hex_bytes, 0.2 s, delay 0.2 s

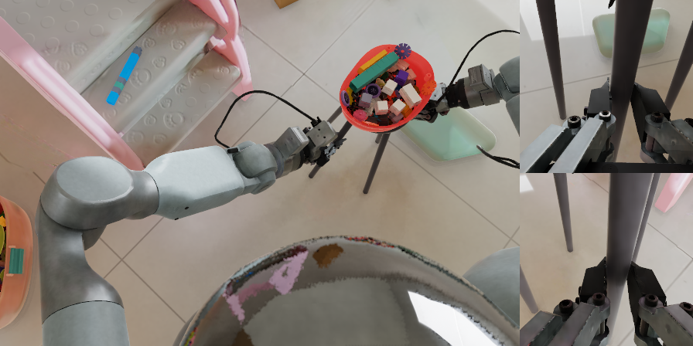R 305 990 445, -80 60 1, -5 -8 100, 14. L 196 985 381, 71 55 43, 52 1 -86, 16. Camera 1236, 0 96 28, 100 0 0

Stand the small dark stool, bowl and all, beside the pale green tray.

7F57FB8068027FA80FA0A8067FE8038068077FDA0E
